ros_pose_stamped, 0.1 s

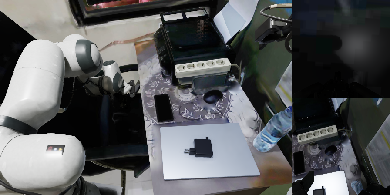R 351 -236 407, 50 1 -87, -1 -100 -2, 89. L 614 345 -241, -5 -11 -99, -97 -22 8, 0. Camera -101 -4 712, 64 18 -75, 17 -98 -9
right_pose: {position: {x: 0.3514, y: -0.2361, z: 0.4068}, orientation: {x: -0.966, y: 0.008, z: -0.259, w: 0.009}}
right_gripper: {position: 0.0892}
left_pose: {position: {x: 0.6137, y: 0.3447, z: -0.2411}, orientation: {x: 0.780, y: -0.623, z: 0.013, w: 0.059}}
left_gripper: {position: 0.0004}

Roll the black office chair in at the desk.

left_pose: {position: {x: 0.6177, y: 0.3401, z: -0.2479}, orientation: {x: 0.785, y: -0.617, z: 0.006, w: 0.058}}
left_gripper: {position: 0.0003}
